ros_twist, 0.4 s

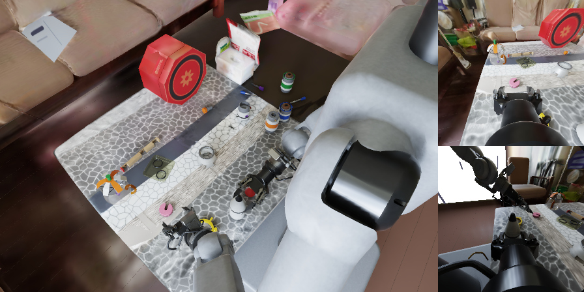R 221 91 66, 18 83 -53, 98 -21 -1, 56. L 381 253 53, 75 -16 -64, -20 -98 1, 75. Camera 28 449 992, 36 -46 -82, -79 -62 0

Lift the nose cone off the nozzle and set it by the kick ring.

right_twist: {linear: {x: 0.000, y: 0.000, z: -0.027}, angular: {x: 0.00, y: 0.00, z: 0.00}}
right_gripper: {position: 0.015}
left_twist: {linear: {x: 0.000, y: 0.000, z: 0.000}, angular: {x: 0.00, y: 0.00, z: 0.00}}
left_gripper: {position: 0.074}
